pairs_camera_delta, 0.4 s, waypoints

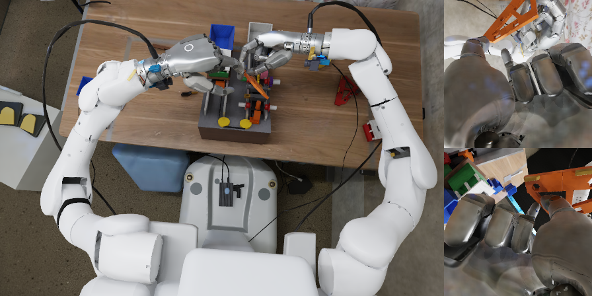R 63 -214 745, -63 65 43, 54 76 -37, 6, tips -55 -153 231, -53 -165 231, -29 -143 139, -8 -144 134, 11 -149 126. L 33 -158 657, 68 23 69, 57 -77 -30, 24, tips -63 150 220, -62 182 221, -33 153 124, -12 156 120, 8 161 112. Camera 1037, 0 -20 -98

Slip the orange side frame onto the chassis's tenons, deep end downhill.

R: position x=-11 y=+7 z=+0 rotation rx=-1.7 ry=-2.0 rz=+0.3 grip=-6 thumb thumb_x=+0 thumb_y=+0 thumb_z=+0 index index_x=+0 index_y=+0 index_z=+0 little little_x=+0 little_y=+0 little_z=+0 | L: position x=+8 y=-11 z=+6 rotation rx=+1.2 ry=-0.2 rz=+0.4 grip=+2 thumb thumb_x=+0 thumb_y=+0 thumb_z=+0 index index_x=+0 index_y=-1 index_z=+0 ring ring_x=+0 ring_y=+0 ring_z=+0
